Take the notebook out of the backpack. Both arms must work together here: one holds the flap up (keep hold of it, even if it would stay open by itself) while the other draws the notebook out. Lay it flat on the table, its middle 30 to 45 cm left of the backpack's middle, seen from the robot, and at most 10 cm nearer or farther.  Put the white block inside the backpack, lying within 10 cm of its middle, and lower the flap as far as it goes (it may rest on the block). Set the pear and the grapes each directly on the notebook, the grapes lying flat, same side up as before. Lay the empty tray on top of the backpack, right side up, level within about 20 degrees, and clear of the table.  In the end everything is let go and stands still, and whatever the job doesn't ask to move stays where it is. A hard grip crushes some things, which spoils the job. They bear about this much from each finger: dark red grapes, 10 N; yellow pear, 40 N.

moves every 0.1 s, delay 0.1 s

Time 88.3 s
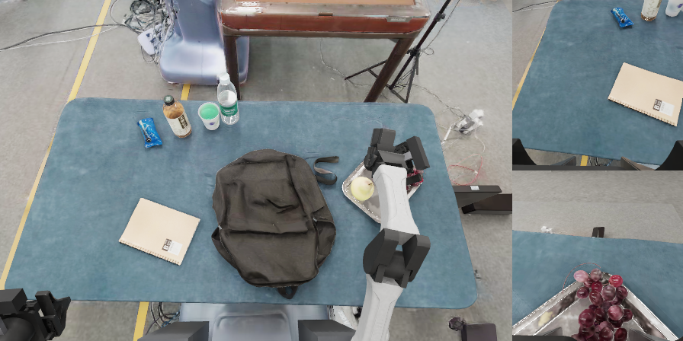C567 R622711334585551509509502400075 L395663242490569572600507507050

R502522496495498503500
R502520497496498503500
R503520497496498503500
R502519496496498503500
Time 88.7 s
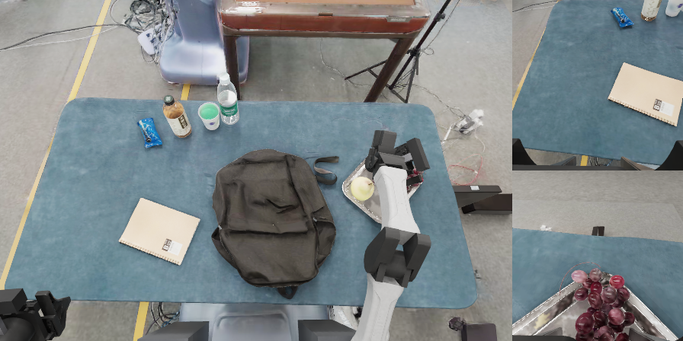C567 R624714334585552509510501400075 L395663242490569572600507507050

R500518496496499503500
R498517496496499503500
R497515497496499502500
R497512497497498502500
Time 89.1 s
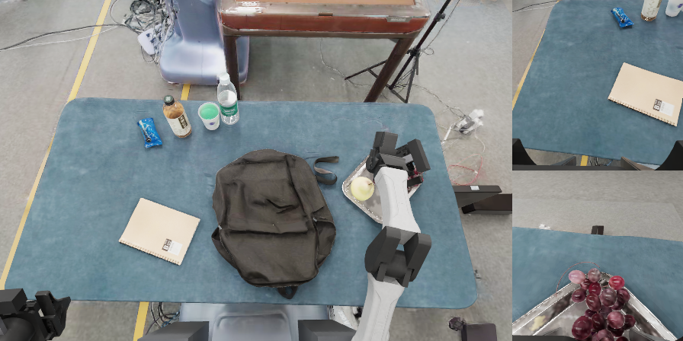C567 R625716334585552508510500400075 L395663242490569572600507507050

R497510498497498502500
R497510497497499502500
R497508498497499502500
R497507498497499502500
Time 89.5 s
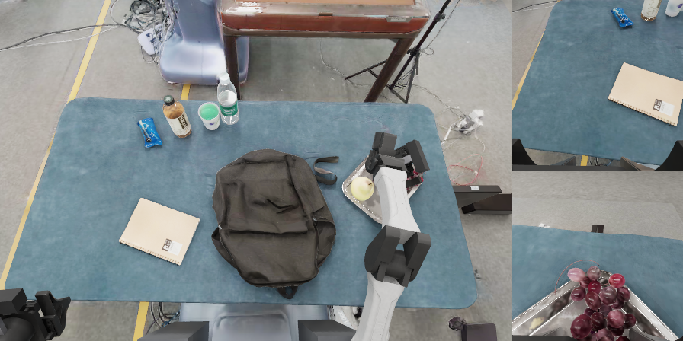C567 R625717334585552508510499400075 L395663242490569572600507507050

R497507499498499502500
R498506500
R498506501
R498506500
R498506500
R498506500
R498506500
R498506500
R498506500
R498506500
R498506500
R498506500
R498506500
R498506500
R498506500
